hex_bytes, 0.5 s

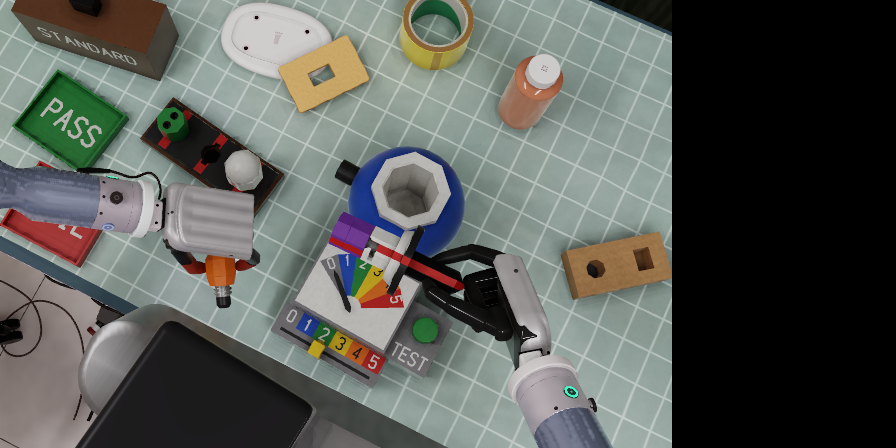R 97 816 134, -88 -1 47, 39 53 75, 25, tips -12 73 144, -28 113 143, -27 76 81, -46 83 80, -63 89 75. L -141 994 172, 1 88 -47, 100 2 6, 34, tips 13 67 143, 28 117 141, 26 80 79, 43 81 74, 61 89 69. Camera 1109, 0 98 22, 100 0 0

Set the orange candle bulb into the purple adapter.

8007F680080C803639FFF80080080080080080080080080080080080080080080070E87C61586D6905DFFFF800800800800800800800800800800800800800800800
